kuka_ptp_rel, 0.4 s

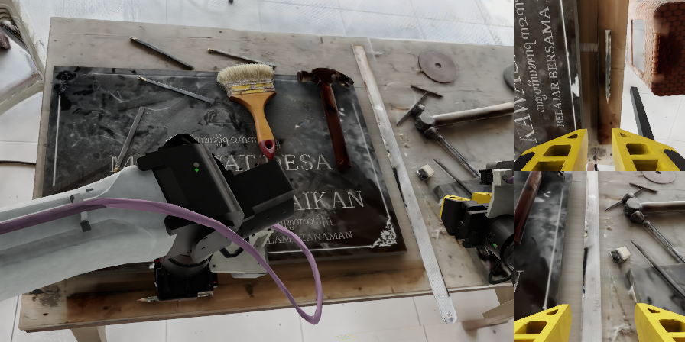R joints -39 79 44 -7 -33 -35, 338 -467 139, 82 4 -57, 13 -98 13, 42. L joints -62 112 103 -77 -5 20, 195 -24 142, 10 -2 -99, -98 -15 -10, 16. Camera 2 7 719, 51 -19 -84, -1 -98 22

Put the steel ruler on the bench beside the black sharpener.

R: PTP_REL {A1 -0.08, A2 -0.02, A3 0.05, A4 0.01, A5 -0.14, A6 0.14}
L: GRIP(15.8)
